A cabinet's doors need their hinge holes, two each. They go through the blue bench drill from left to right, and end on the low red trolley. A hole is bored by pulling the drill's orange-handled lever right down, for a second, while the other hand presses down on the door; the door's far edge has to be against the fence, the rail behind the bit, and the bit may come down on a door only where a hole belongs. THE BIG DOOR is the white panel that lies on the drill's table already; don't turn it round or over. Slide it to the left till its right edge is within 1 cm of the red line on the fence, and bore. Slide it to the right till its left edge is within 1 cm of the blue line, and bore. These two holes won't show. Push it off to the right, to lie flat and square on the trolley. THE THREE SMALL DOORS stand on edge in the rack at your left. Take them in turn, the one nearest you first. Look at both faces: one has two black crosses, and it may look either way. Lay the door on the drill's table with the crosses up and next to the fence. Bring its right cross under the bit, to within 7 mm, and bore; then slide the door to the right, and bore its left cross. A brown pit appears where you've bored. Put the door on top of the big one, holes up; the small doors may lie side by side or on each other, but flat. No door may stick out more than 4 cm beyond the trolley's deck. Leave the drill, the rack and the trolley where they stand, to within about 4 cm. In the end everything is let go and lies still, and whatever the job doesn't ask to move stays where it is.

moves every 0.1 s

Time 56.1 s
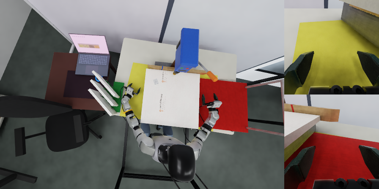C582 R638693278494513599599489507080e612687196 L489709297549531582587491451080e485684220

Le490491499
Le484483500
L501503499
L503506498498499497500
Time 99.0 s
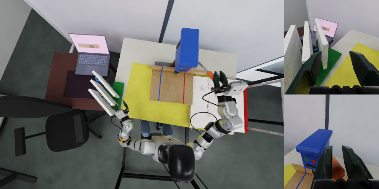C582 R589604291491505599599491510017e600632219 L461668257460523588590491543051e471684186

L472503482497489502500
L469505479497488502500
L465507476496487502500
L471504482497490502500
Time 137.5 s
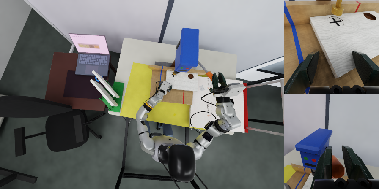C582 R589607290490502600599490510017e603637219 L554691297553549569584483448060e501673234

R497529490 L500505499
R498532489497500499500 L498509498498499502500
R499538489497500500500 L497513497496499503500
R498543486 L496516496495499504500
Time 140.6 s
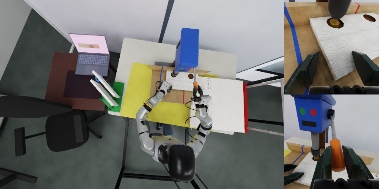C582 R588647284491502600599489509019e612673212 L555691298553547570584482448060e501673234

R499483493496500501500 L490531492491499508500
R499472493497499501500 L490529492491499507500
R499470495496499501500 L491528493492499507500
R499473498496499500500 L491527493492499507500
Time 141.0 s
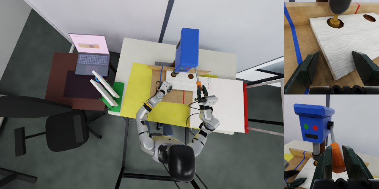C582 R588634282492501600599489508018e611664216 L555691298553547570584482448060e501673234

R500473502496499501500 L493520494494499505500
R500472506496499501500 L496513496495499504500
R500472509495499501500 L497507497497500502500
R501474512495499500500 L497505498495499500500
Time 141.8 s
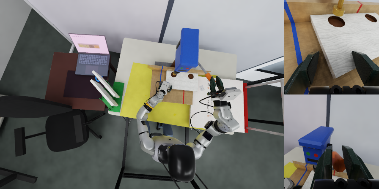C582 R588607287489502599599490511017e605639219 L555691297552551569585478453060e502673234

R507485514497501500500 L502490502495496493500
R520497506497502499500 L507490502498498495500
R529502498498501497500 L512490503500499496500
R533504490499500496500 L518490502500500497500
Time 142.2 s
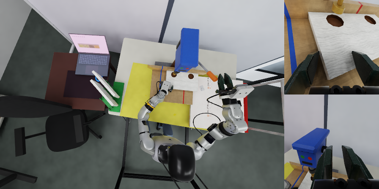C582 R596604288491504599599489509017e605634216 L557691297551552568586473456060e505673235

R530510489499500495500 L522491502
R518522491498499495511 L531491499501504497500
R507531494498499496511 L534491499501505498500
R498535496498498497515 L535492498501505498500
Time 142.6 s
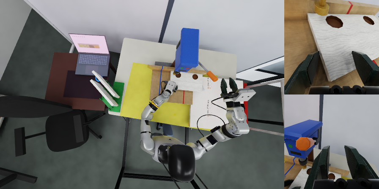C582 R604611285493507600598483508027e611638212 L565691297554552566584472454060e510672236

R495531494499498498510 L535493498501505498500
R496529493500499499514 L530493499501504498500
R497529493500499499509 L525494500501504499500
R497528494500499499512 L514493500
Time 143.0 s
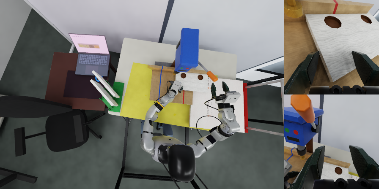C582 R604626284494512599598480508046e617649210 L576690296558552563581472449060e518669236

R496527496500500499508 L506492500502501499500
R495528499499501500509 L493483499505500499500
R494528501498501500506 L483475498507499500500
R493524503497501501505 L474472496508496501500
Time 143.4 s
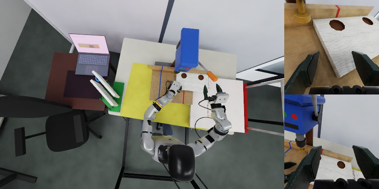C582 R602638284495515599597477508057e618655208 L571687296555549567583477449060e514670236

R494520504497502501500 L471473494508494501500
R495519505497502501500 L468473493509493501500
R498515503497502501500 L480478495506496500500
R497514504497502501500 L479480495506495500500
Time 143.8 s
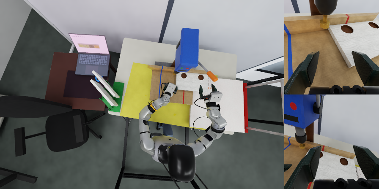C582 R600643285497518598597477507059e617658209 L561682294548546575587484453060e506672235

R495515506497502501500 L472483495506492501500
R493519507495502501500 L462482495508489502500
R497515505496503501500 L474483496506492501500
R498515505496503501500 L473482496506492501500
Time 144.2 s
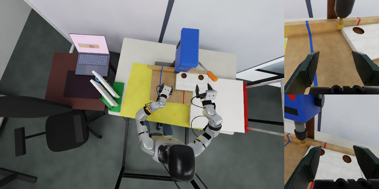C582 R598649287499523597597477506059e615660212 L550679292537542583592492463060e499675233

R496515506496503501500 L467483496506491502500
R494518508495503500500 L460483495508489502500
R497514506497503500500 L472485496506492501500
R497513506497503500500 L472484497506492501500
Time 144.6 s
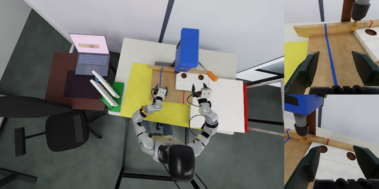C582 R595654290501527596597477505059e613662215 L538676290526537589596498472060e492676230

R498514506497503500500 L466484497507490502500
R496518508496503500500 L458484496507488502500
R499512506497503500500 L470486496506492501500
R498512507497504501500 L470486496506491501500
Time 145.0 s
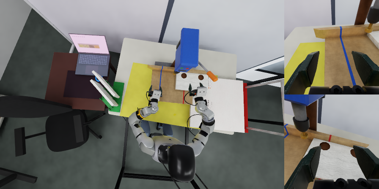C582 R592660292503532595597477505059e610664217 L527673288515532594598505483060e486676226

R498512507497504500500 L465486494506490501500
R496515508497504500500 L458486493506488501500
R499511506498503500500 L468486495505491500500
R497511507498503500500 L469487493504491499500
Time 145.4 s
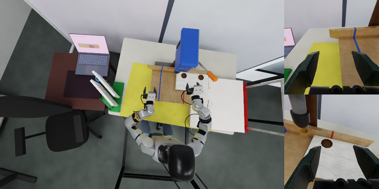C582 R590666294506536593597477503059e608666219 L515671286503528596599509494060e480676221

R496512508497503500500 L464488491504489499500
R494515509497504500500 L458489488504487500500
R498510506498503500500 L470488492504491499500
R496509507498503500500 L470488490503491498500
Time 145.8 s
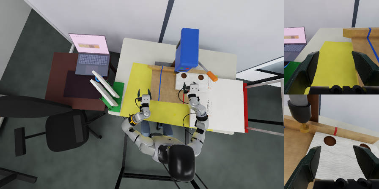C582 R588671296508540591597477502059e604667221 L504670282492526596599510506060e475675215

R494510508498503500500 L465490487502490498500
R492513510498503500500 L458491484502488498500
R496509507499503500500 L470490489503491498500
R494507507499503500500 L470488489503490498494
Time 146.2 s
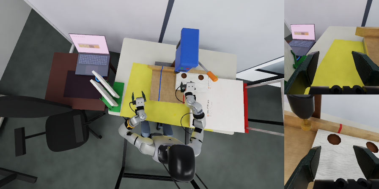C582 R584676299510544589597477501059e600668223 L493669276481526595598510517059e470674208

R491508509499503500500 L465490486502489498494
R489510511498503500500 L458492482501487498500
R494507508499503499500 L469490488502491498500
R493507508499502499500 L469488488503491498500
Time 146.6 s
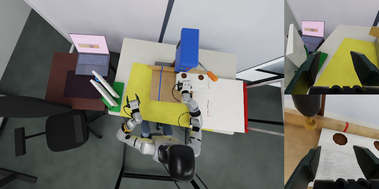C582 R580679302512546588597476499059e595668226 L482669271471527592596509528055e468674201

R490508509499502500500 L465491485502490499500
R487510511499502500500 L459493481501488498500
R492507508 L470491487502491499500
R495504506500502500500 L469491487501491499500
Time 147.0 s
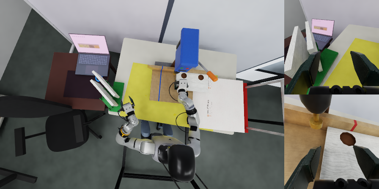C582 R577683304514548587597476498059e590667227 L471667265461527588592508538055e467675194

R495502505 L464494485500490499500
R493503506500501500500 L457496481500488498500
R495501504 L468495486501490498500
R498499503 L467495486500490499494
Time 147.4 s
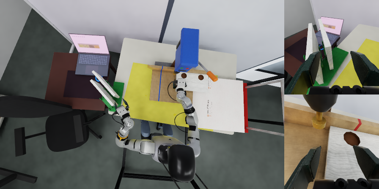C582 R575685306515549586597476497059e588667228 L461667260453528583588507547054e467676190

R499497501 L464496486500489498494
R498497501 L461498484499488498500
R498497501 L470497488500490498500
R498497501 L476501496498491496500
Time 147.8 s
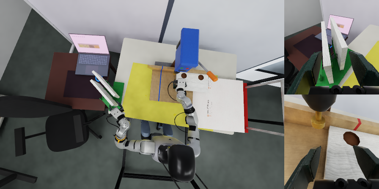C582 R575685306515549586597476496059e588667228 L451667256445530578582505557049e467675187

R498497501 L479505502497492494500
R498497501 L481507504497492494500
R498497501 L484507503497493494500
R498497501 L487505503498494495500
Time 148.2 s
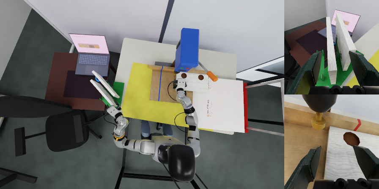C582 R575685306515549586597476496059e588667228 L446669258441536572578502562049e466674189

R498498501 L490502501499496497500
L492502502499497497500
L493502503499497497500
L492503504498496496500
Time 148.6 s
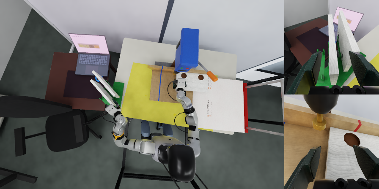C582 R575684306515548586597476497059e588667228 L444671259440539570576501565049e466673191

L492504504498496496500
L493502502499497497500e502502509
L495500500500498498500e502504507
L496499499
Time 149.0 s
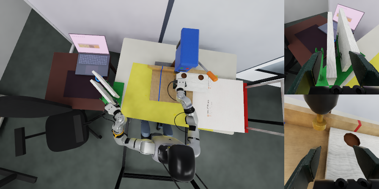C582 R575684306515548586597476497059e588666228 L443672260441542569576499565049e466674194

L495499497
L495498498
L496498498
L496497498
L496497498
L496497498
L496497498
L496497498
L497498499
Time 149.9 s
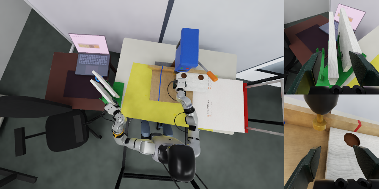C582 R575684306515548586597476497059e588666228 L443672260440542568575499566049e466674194

L497498499
L497498499
L498498499
L498498499
L498498499
L498498499
L498498499
L498498499
L498498499
L498498499
L498499499
L499499500
hold
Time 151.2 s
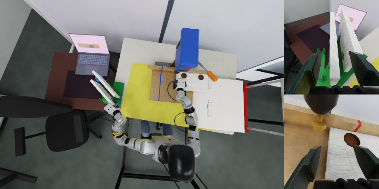C582 R575684306515548586597476497059e588667228 L442672260440542568574499567049e466674194

hold
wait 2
R502505499 L499506501498500498500
R503510499 L498512501496500497500
R504515499 L497521503493500494500
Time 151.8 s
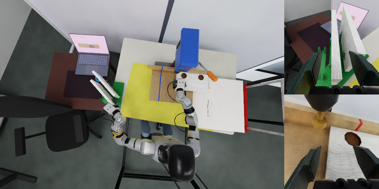C582 R575686306514548586597476497059e588667228 L441674260440545566574499568049e466674194

R505517499 L497528504491500492500
R505512499 L497530504490500491500
R504506500 L497529504490501491500e503504511
R507502499 L498519503493501494475e504506511
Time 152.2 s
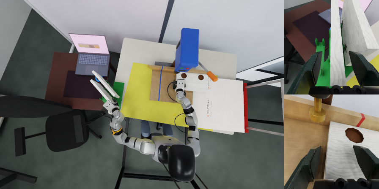C582 R576689306515548587597476497059e589669227 L440682261446558561574498568044e466674196

R511503498 L499512501496500497475
R514503497 L499508498497500500462
R514503497 L500504499499500500473
R518503496 L500502500499501500483
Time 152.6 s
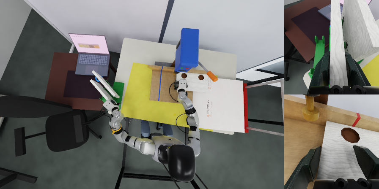C582 R579689306514547587597476498059e592670226 L439684261446560559574499568018e467675198

R524503496 L501502500499501500483
R526500496 L501502500499500500483e504507506
R526497495 Le505508507
R525492495498502501500 L501495500501501501490
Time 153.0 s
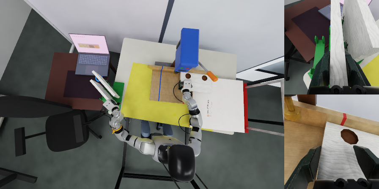C582 R588687305514546588597476497059e597669224 L440684261446560559573499568018e468676200

R523489494497503501500 L500488499502501503490
R524496494497504501500 L501474500505501505490
R526503494498504501500 L500460501508500507490
R528507494500504501500 L499449503511500509490
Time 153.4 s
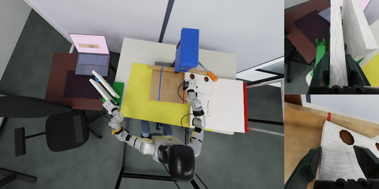C582 R596685304518548586597475494059e601667223 L440679261445557561574500567018e468674200

R528509494500504501500 L499446504512500511490
R529509494500505501500 L500457508511502514490
R530508495499505501500 L500465513511504518490
R533507494499506500500 L499470516511505521490
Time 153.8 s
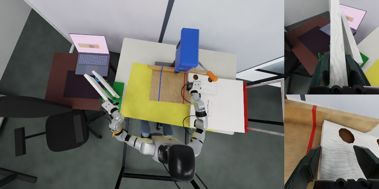C582 R604687302520548585597477491060e604668221 L439667264440541568577506564018e467672200

R535507494499506500500 L498471516511505523490
R534506494500506500500 L498471517511505523490
R534505494500506500500 L499469518512505524490
R532505494500506500500 L499466518513505525490
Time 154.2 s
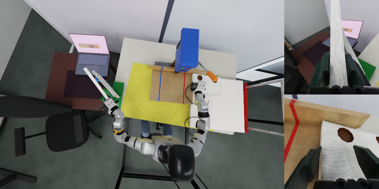C582 R612688301523548585596477487060e607668219 L439664268437525574578519560018e466672198

R531506493499506499500 L500464517513506525490
R522504494500504500500 L504464516513507525490
R515503496500503500500 L506465515513508525490
R505497495501500500500 L511467513511509524490
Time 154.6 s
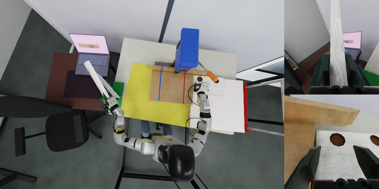C582 R620689300527548584596476483060e609668217 L439659274441502581575537554018e466671196

R502491493503498499500 L515467512510511524490
R496479488507494498500 L520469510509512523490
R491470485510491498500 L521471508508512522490
R490473487509492499500 L518474505507509517490
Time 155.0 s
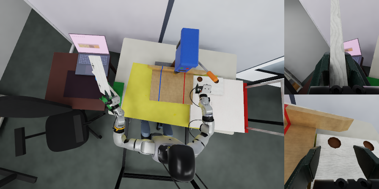C582 R619682296523540589595473488060e614668212 L444655278454489588572553545018e465670194

R488470488509491500500 L519475504507509515490
R489467487510491500500 L520477504507509514490
R490463484511491500500 L522478504507510515490
R487461486510491502486 L524480503508510515490
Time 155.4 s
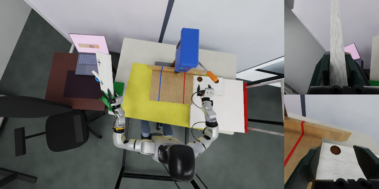C582 R615670292513528595596472495057e618666206 L450654280465483592569563537018e465668193

R488459487509492502486 L525483502508510514490
R489460488507492503492 L527485501507511513490
R493472491505495503500e503497496 L521484500507509510490
R493471492505495503485e501496498 L523485500507509510490
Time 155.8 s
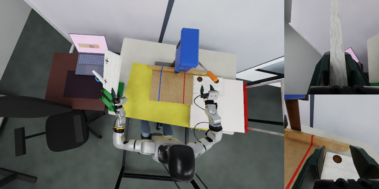C582 R610657288504520598597474502042e620662204 L456655281477479595564570530018e465668192

R493467491505495503485 L528487500507510510490
R494462489505495503492 L531490500507512511490
R495473492503496503500 L525488499507509509490
R496474493503497504489 L525487499507510509490
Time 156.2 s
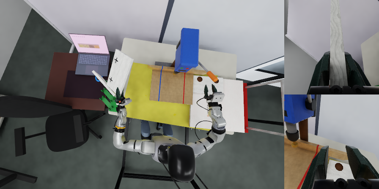C582 R607646286497514599597475506029e620659204 L464657282491478597560577524018e465668192

R495470494503497504489 L525489498506509509490
R495462493503496504494 L531492498506511510490
R499475495501497504500 L524490498507509508490
R500478498500499504500 L524491498507510508490
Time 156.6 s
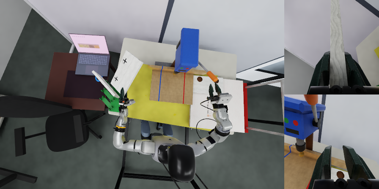C582 R604633284492508599597477510021e620654206 L471659282502478598554582517018e464668192

R499475501499500505500 L525492497507510508490
R497466501500499505500 L528494496507511510490
R501483502497500504500 L522491497507508507490
R502485504497501504500 L521491496507508507490
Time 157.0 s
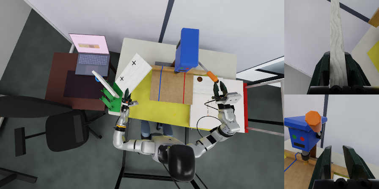C582 R601620284489504599597481512021e616646210 L480663281516480597546588511018e464668193

R503479506497502505500 L521494495507508507490
R502469507498502505500 L526498493506510509490e501504501
R505484507497503504500 L520495494506508506490
R502488509496503504500 L523497493506509508490
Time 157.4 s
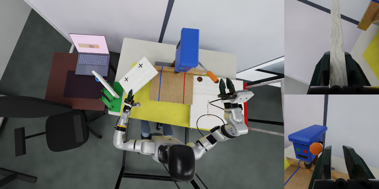C582 R599608284489502599598485511021e612639212 L485667280526483595538592507018e465668193

R496484511496502504500 L530503491505512511490
R496486509497502503500 L527501492505511509490
R493500513496503503500 L528501492505512509490
R483507516496502502500 L530503492506512510490
